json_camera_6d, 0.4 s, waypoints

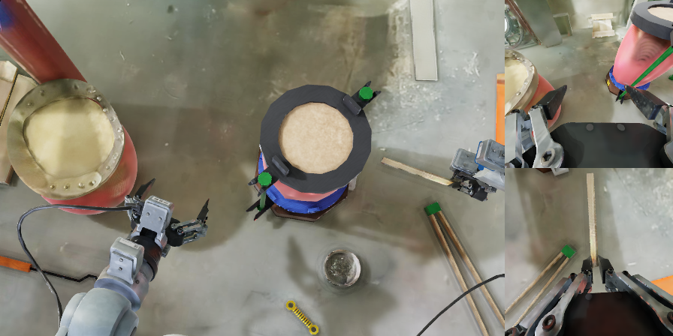R 424 32 1221, -24 13 96, 35 -91 21, 13. L -125 37 1020, 30 -61 73, 93 34 -9, 101. Camera 1247, 0 -23 -97
{"right": {"position": [0.424, 0.032, 1.221], "rotation": [-0.904, -0.391, -0.170, 0.355, -0.911, 0.210], "gripper": 0.013}, "left": {"position": [-0.125, 0.037, 1.020], "rotation": [0.197, -0.712, -0.675, 0.935, 0.344, -0.090], "gripper": 0.101}}

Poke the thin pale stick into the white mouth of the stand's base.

{"right": {"position": [0.396, 0.038, 1.218], "rotation": [-0.963, -0.212, -0.165, 0.173, -0.959, 0.223], "gripper": 0.000}, "left": {"position": [-0.125, 0.037, 1.020], "rotation": [0.197, -0.712, -0.675, 0.935, 0.344, -0.090], "gripper": 0.101}}
